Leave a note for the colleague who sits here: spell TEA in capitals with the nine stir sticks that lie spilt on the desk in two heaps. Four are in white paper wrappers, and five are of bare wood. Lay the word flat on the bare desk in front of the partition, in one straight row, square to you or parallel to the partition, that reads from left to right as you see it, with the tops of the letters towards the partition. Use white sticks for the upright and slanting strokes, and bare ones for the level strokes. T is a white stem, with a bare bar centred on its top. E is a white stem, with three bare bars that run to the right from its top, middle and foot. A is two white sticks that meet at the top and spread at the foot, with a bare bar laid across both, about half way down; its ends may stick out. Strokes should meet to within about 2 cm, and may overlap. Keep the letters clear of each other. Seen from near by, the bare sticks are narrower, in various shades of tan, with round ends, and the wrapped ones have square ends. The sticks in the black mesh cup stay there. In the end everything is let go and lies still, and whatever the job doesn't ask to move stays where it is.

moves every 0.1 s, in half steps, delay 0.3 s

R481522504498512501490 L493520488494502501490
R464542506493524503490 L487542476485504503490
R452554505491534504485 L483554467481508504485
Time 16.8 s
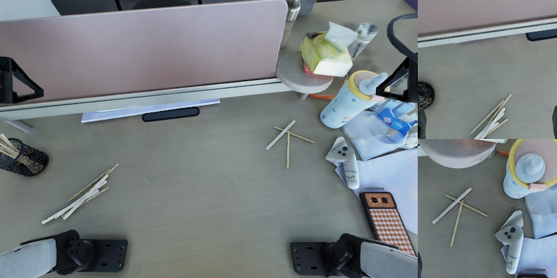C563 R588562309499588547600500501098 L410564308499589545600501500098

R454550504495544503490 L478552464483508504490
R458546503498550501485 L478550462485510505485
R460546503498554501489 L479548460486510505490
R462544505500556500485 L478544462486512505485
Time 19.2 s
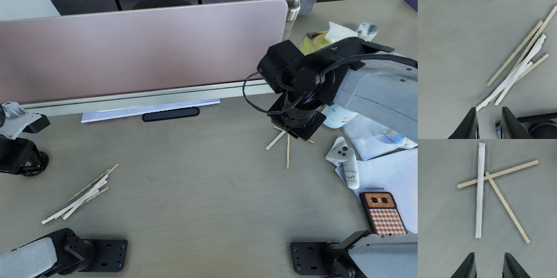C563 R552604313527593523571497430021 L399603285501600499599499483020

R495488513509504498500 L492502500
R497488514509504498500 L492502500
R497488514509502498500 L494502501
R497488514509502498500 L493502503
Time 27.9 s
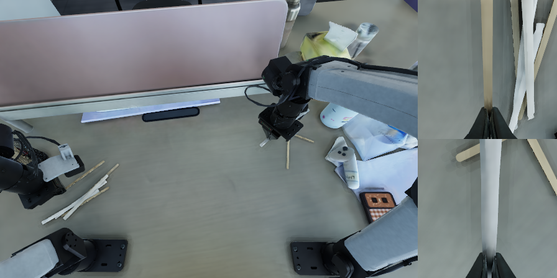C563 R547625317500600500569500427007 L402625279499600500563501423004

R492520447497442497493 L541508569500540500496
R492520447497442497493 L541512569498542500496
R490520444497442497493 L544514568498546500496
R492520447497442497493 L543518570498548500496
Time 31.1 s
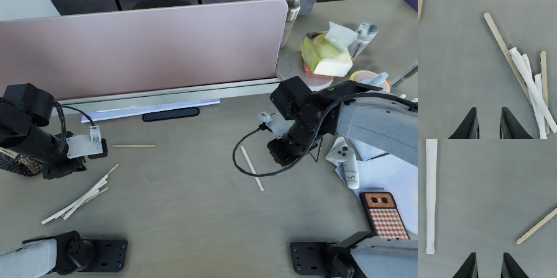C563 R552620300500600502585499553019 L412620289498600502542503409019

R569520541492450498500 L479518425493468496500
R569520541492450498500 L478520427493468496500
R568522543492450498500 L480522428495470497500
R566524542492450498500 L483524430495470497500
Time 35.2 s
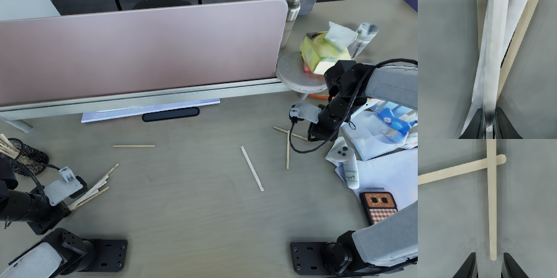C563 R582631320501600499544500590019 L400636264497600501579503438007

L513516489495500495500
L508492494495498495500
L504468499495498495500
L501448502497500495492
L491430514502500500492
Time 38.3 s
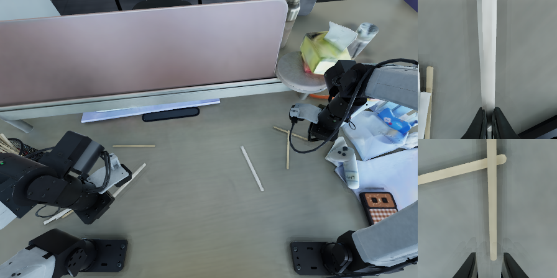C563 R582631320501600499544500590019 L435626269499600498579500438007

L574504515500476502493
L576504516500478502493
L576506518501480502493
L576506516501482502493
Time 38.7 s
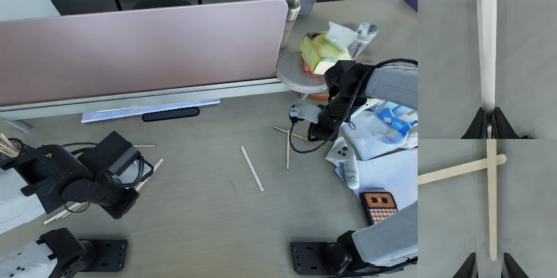C563 R582631320501600499544500590019 L449626271499600499583500444007

L576506516501484502493
L576506518501484502493
L578508518501486502493
L576510518501486502493
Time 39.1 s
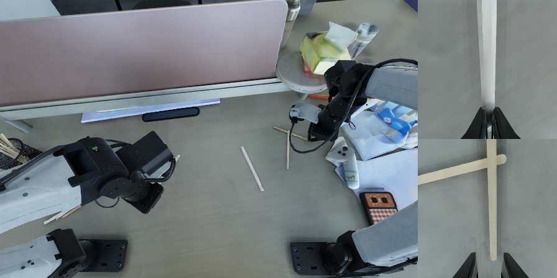C563 R582631320501600499544500590019 L463626273500600499585500448007

L576510516501486502493
L576510516501486502493
L578510516501488502493
L576512516501488504493
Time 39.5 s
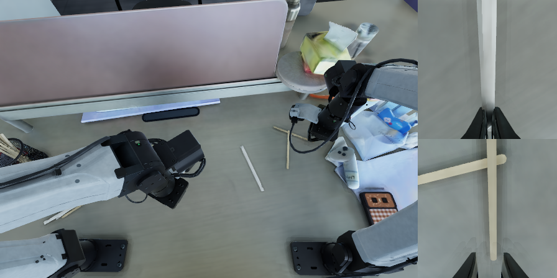C563 R582631320501600499544500590019 L476625276500600499588500452007

L574514515499488506493
L573516515499488506493
L571522513501490506493
L571526513501490506493
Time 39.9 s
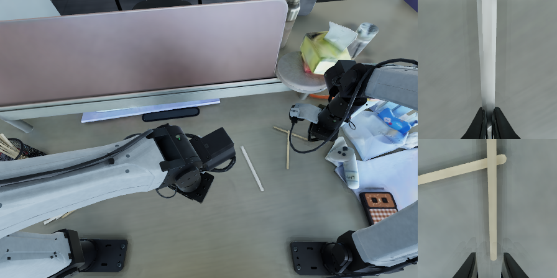C563 R582631320501600499544500590019 L492625279501600500590499456007

L567536512501490506493
L565544513501490506493
L541556510501492506493
L519566505501494506493
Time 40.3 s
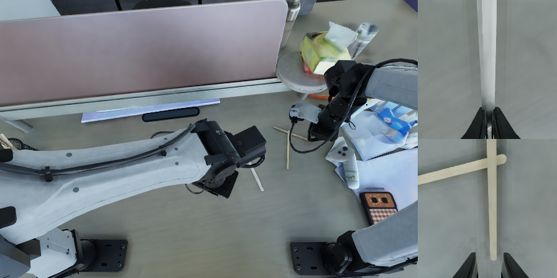C563 R582631320501600499544500590019 L505626281502600499591498459007

L501558502501496506493
L494550501500498508493
L486538497500498508514
L486532497500498510513
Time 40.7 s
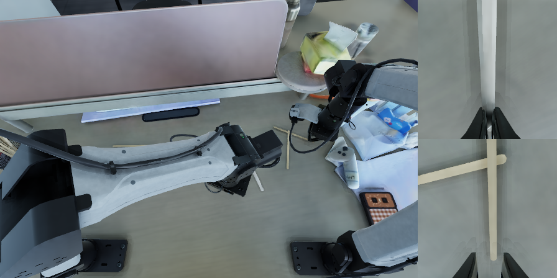C563 R582631320501600499544500590019 L512632282502600499592498461007

L489512502498498510509
L494492507498500510500
L490468508501502506500
L485454505
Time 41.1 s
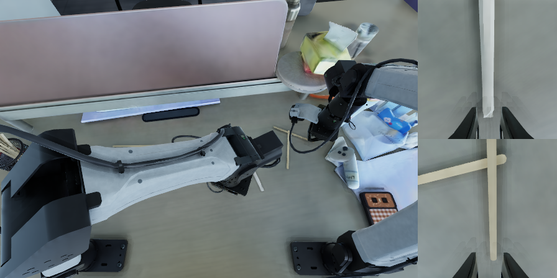C563 R582631320501600499544500590019 L512633282502600499592498462019

L453460497501508502500
L439454498504512499500
L419462495505514497500
L405480492504516501500
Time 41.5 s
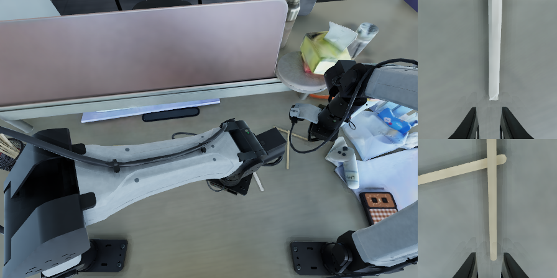C563 R582631320501600499544500590019 L510628281497600497592501461019

L399498491503516505500
L404504490503518503500
L404504490503518503500
L404504490503518503500
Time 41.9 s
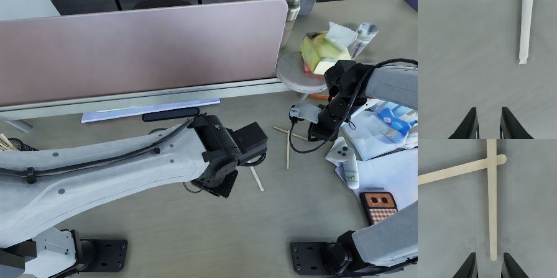C563 R582631320501600499544500590019 L497622279499600498590500456019

L403506492503518503500
L404508490503518503500
L404510490503520503500
L406510488503520503500
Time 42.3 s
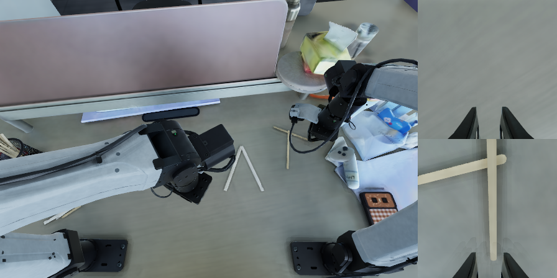C563 R582631320501600499544500590019 L483621276500600498587499450019

L404510488503520503500
L405512486501520504500
L403512485501522504500
L402514481501522506500
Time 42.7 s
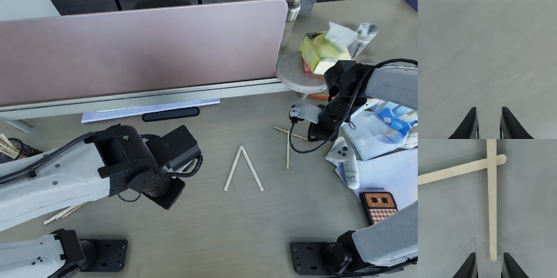C563 R582631320501600499544500590019 L469620274501600499583499444019

L400514479501524506500
L402514479499524506500
L402516479498524508500
L405516478498526508500
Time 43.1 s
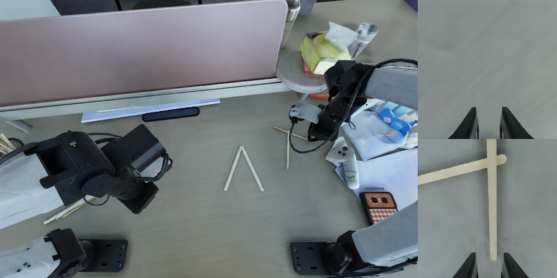C563 R582631320501600499544500590019 L455620272502600500579499439019

L405516476499526506500
L405516476499528506500
L407518474497530505500
L410518473496532507500
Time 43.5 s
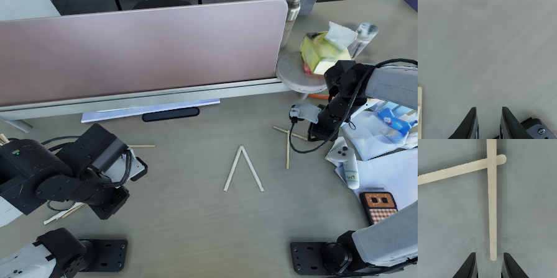C563 R582631320501600499544500590019 L440619270502600501576499435019

L410518471494534507500
L410518471495536505500
L411518469495538505500
L415518468493540504500
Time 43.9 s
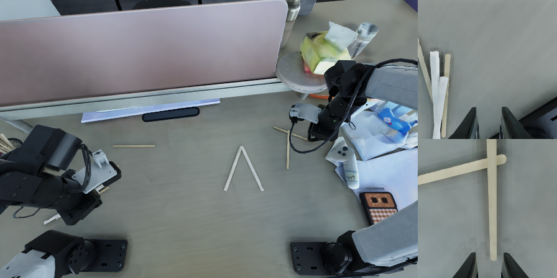C563 R582631320501600499544500590019 L425619268501600502574501432019

L418520464491542504500
L420520465489542502500
L419522467490542500500
L424520474494540501500
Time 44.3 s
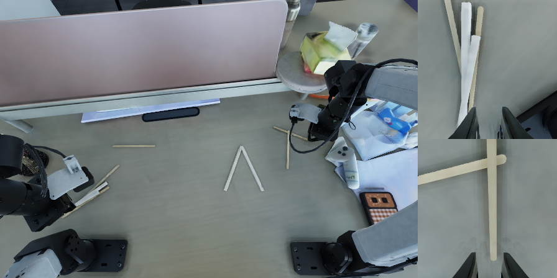C563 R582631320501600499544500590019 L410619265499600503570502428019

L447514481496536501500
L456518488497530503500
L459524490497524503500
L464528487496518501500
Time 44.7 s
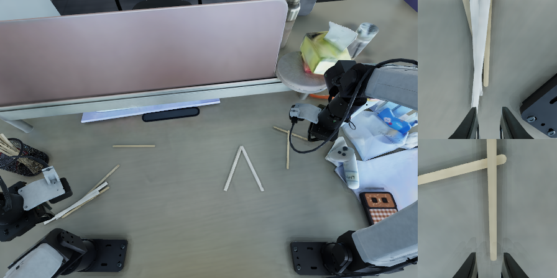C563 R582631320501600499544500590019 L398622261501600500561499421019

L477528484494514499500
L489530485492512498500
L499532485492508498500
L506536483493506496500
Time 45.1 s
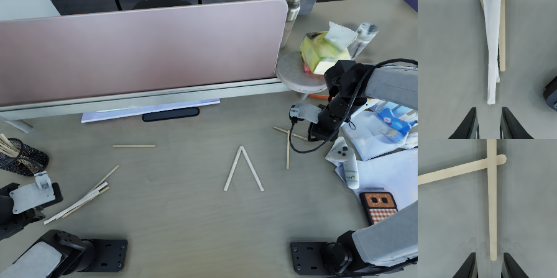C563 R582631320501600499544500590019 L392624261498600502555502416019

L509538479491504496500
L509538479491502494500
L508538481491502494500
L511534480491502496500
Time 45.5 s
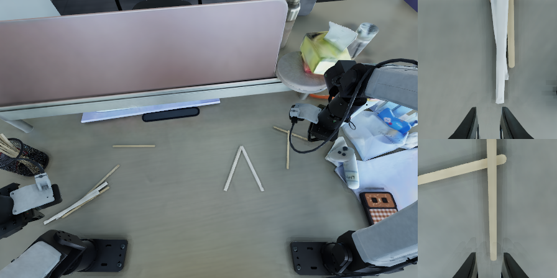C563 R582631320501600499544500590019 L391626262497600503552504415019

L513528480491502496500
L511524480491500496500
L510522482493500496500
L510520482493500496500
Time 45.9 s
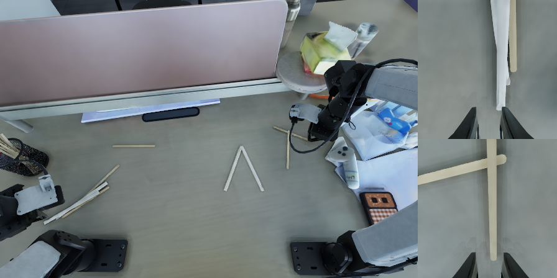C563 R582631320501600499544500590019 L391629262498600502552503415019

L510520482493500496500
L506514485493500496500
L502510490
L499506494
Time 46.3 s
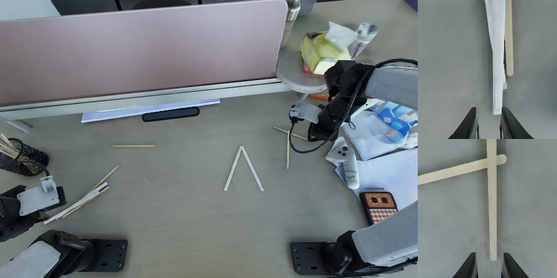C563 R582631320501600499544500590019 L392630261499600501552501415019

hold
hold
hold
hold
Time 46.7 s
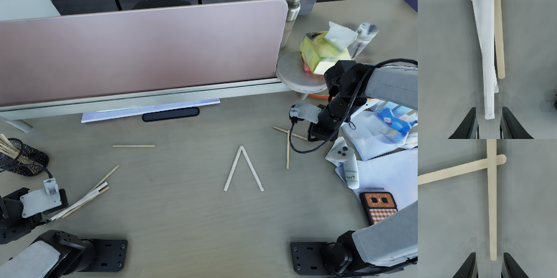C563 R582631320501600499544500590019 L392631260500600499552499415019

R508512500500496500500 L495512497
R516524500500494500500 L489524493500498500500
R515532495498494500500 L494528492
R511534490496496501500 L499526496
R506528491 L502518499
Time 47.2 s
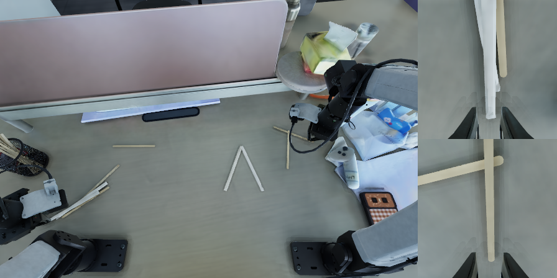C563 R582632322501600501543499590019 L390633259499600499553500415019

R505522495 L502512499
R505516495 L502508499
R503510495 L502508500
R503508495498498500481 L502508500500498500486
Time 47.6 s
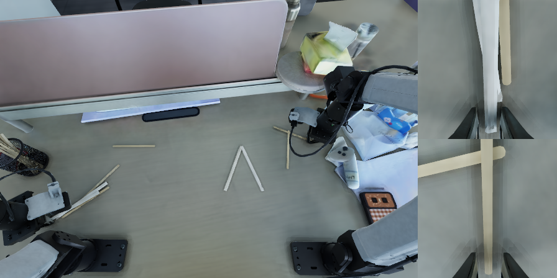C563 R583637321501600500542500591019 L390637259500600499553499415019

R503508495498498500481 L502508499500498500486
R504510493498498500495 L505508497499498498495
R502508492 L505506497
R504508493 L505506497
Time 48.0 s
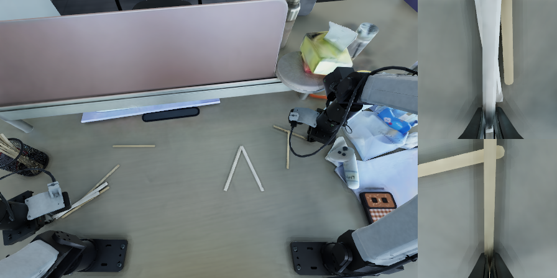C563 R583637321501600501542499591004 L390637259499600499553500415007

R504508493 L505506497
R502484499 L500484502
R503460505 L493460504
R504438511 L488440507500498500492
R505422524506498499496 L476426515504498507492
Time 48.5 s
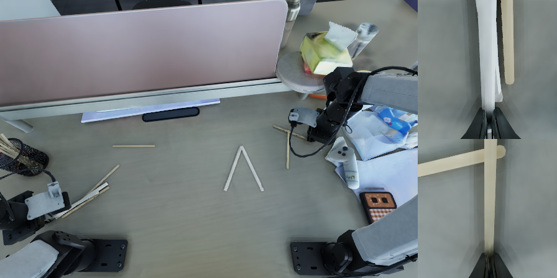C563 R583637321501600500542499591004 L390637259499600499553500415007

R504438526510500500496 L478444515506498510493
R505454524513498499496 L480462514506498510493
R506464520511498498496 L485478511504498507493
R504464517511500498496 L488480509504498507493
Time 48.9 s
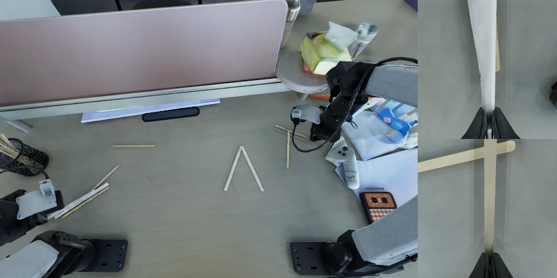C563 R583631320500600495542504591004 L390629259502600497553496415007

R506466520511500498496 L488480509504498507493
R506466520513500499496 L488480509504500507493
R505470515511500498496 L490484508503500505493
R504480509506500499496 L495490505
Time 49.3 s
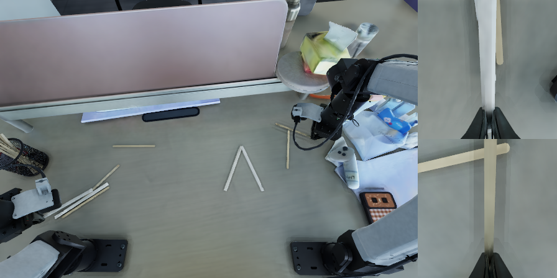C563 R583630321500600495542504591004 L390628259501600497553497415007

R503492503 L497496503
hold
hold
hold
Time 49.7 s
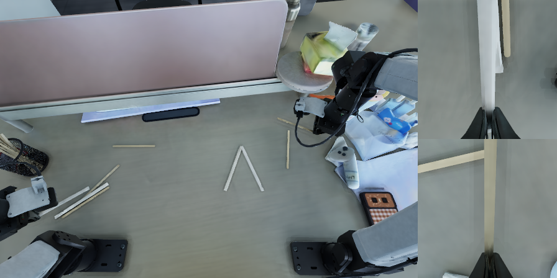C563 R584626323501600500542500591004 L388627260499600499553499415007

hold
R477502484500494500496 L527500506500488500493
R456502469500488500496 L555502513500478500493
R441504455498484500496 L576504518502468500493
R428510446496480499496 L588514510499460496493
R428514446496482499496 L591516507497454493493
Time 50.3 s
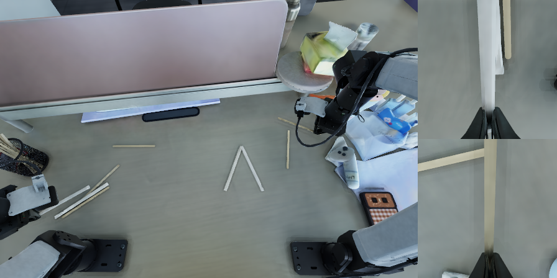C563 R583625321501600501541499591004 L391625262497600500554501416007

R431514445496484499496 L589518506496450493493
R430514447498486500496 L587518506495448495493
R433514445498486500496 L587518504495444495493
R433516445496486499496 L585518504495442495493
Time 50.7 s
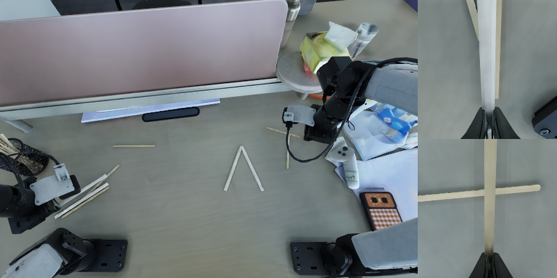C563 R571625314501600500528499596004 L405624266497600502563503423007

R435516446496488499496 L582518501495440497493
R435518444496488499496 L580518500493440496493
R435520444496488499496 L578518502492440498493
R435522444496488499496 L576516508494442499493
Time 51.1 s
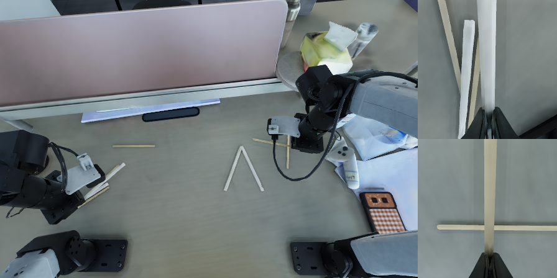C563 R560625308500600501517499599004 L419624270498600503575503434007

R437526444496488499496 L577510514496442499493
R441534445497490497496 L577504520499444498493
R445542446497490497496 L579504523500444498493
R465552457495496497496 L579506523500446498493
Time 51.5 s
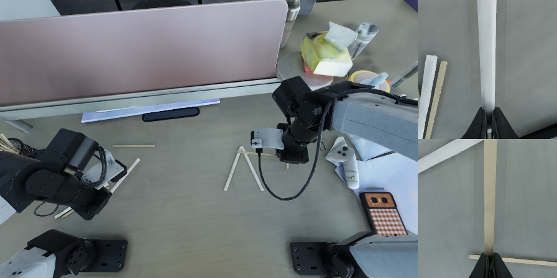C563 R548626301500600501506499600004 L433627270498600499587501450007

R483560465495500497496 L581506521498448500493
R500556473493504494496 L579510521498450500493
R504554472489504493496 L579514521498452500493
R506542475489502493516 L576522518498454500493
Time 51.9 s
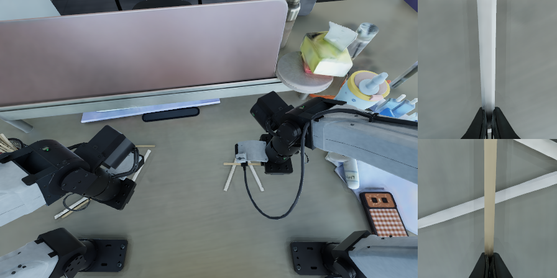C563 R540630297498600505500495600004 L446627274498600499595501470007

R505532477489502493516 L576528518498456500493
R504508484491502494512 L553540510498466500493
R501488494491502494500 L532550505498476500493
R502464500493510496500 L511544496498484501493
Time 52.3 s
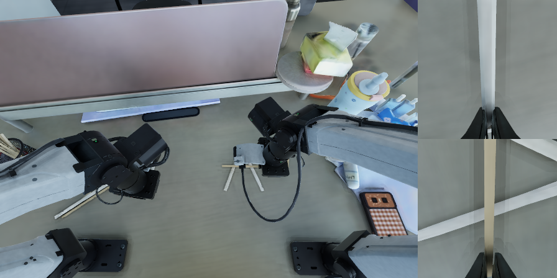C563 R540632296498600504501496600019 L459629278499600500599501489007

R500448510498520500500 L496540489495492503493
R504460509500534500500 L490530483493496504514
R509468512504546501500 L486524480492498506513
R516480512502556500500 L490500489492500506509
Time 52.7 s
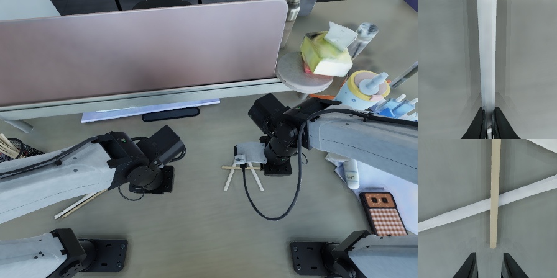C563 R541627295502600499502501600019 L465633281502600502600498499007

R518488510500560500500 L495480497493500504500
R518492512502560500500 L496460501495504503500
R518492510502560500500 L499450506499506498500
R518492510502562500500 L480454506501516496500
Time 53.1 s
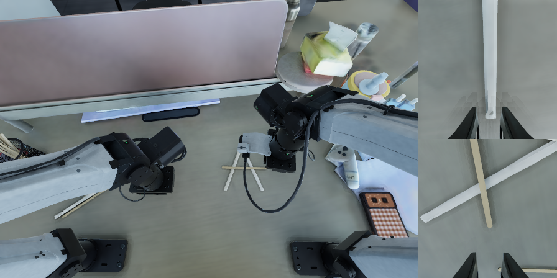C563 R544623297501600500525500597019 L464633280499600499600501500019

R518494510502562500500 L464458506501526494500
R518496510500562500500 L452470505501536496500
R519496508500562500500 L446480504501542496500
R518498510502562500500 L439490498499546498500
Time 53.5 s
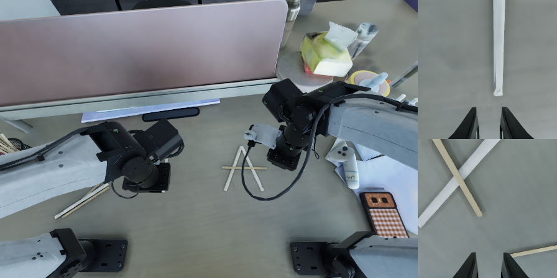C563 R547622298501600500551499586019 L461625280498600499600502496019

R518498510502562500500 L432498490498548500500
R519500508502562500500 L429508486495550503500
R519502508500562500500 L429510486495552503500
R519502508500562500500 L429512486495552503500
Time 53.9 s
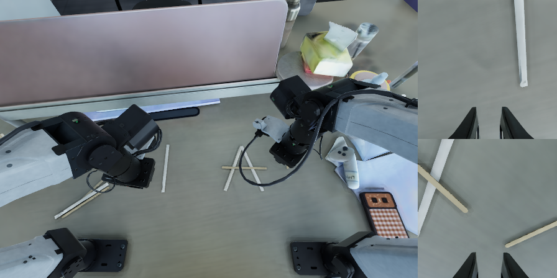C563 R551621299501600500574499568019 L452620283500600502598500480019

R519504508500562500500 L430514484495554503500
R519504508500560500500 L430514482495554503500
R519506507500560500500 L430516482493556503500
R519508507500562500500 L432516482494556501500
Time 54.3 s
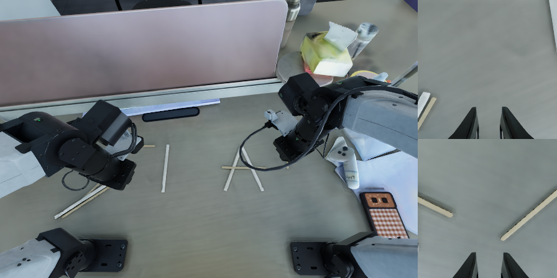C563 R555621300501600500590499544019 L441620283500600502592501462019

R521510505500562500500 L432518482494556501500
R521512505498562500500 L435520481494556501500
R519514505498560500500 L439522481494556501500
R512514503498544500500 L461522481494546501500
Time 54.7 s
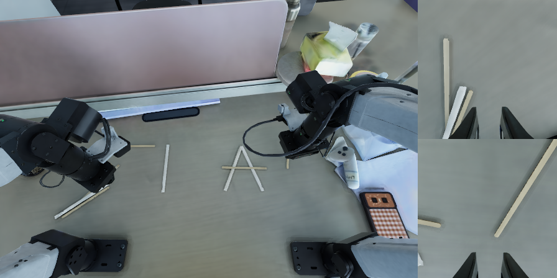C563 R558621301501600500599499517019 L429620283499600502583502444019

R510526500498540500500 L472530479494540501500
R510536500498536500500 L475536482494532499500
R514542495494534499500 L475538484496526499500
R509548486490524498500 L485538484494520499500
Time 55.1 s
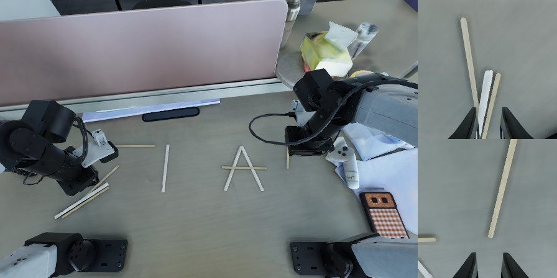C563 R560621303501600501600499494019 L422621282498600500570501429019

R506550485490516498500 L495538485494514499500
R505552481488510497500 L500538484492510498500
R505550479488508497500 L500538482492506498500
R505548481488506497500 L498538481492504498500
